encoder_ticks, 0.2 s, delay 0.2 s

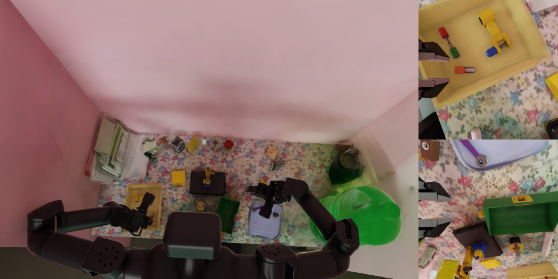R joints -30 -70 60 -95 45 -40 22, 345 -253 111, 16 55 -82, 29 77 57, 28. L joints -74 79 -129 -133 102 29 47, 170 278 82, 9 -2 -100, -35 -94 -1, 29. Camera 65 -43 1399, 40 2 -92, 6 -100 1
1703,1254,2736,969,2556,1589,2294,28,1208,2952,584,531,3214,2374,2588,29

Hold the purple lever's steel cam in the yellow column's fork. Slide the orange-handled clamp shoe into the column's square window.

1718,1231,2751,1001,2360,1628,2439,29,1208,2952,584,531,3214,2374,2588,27
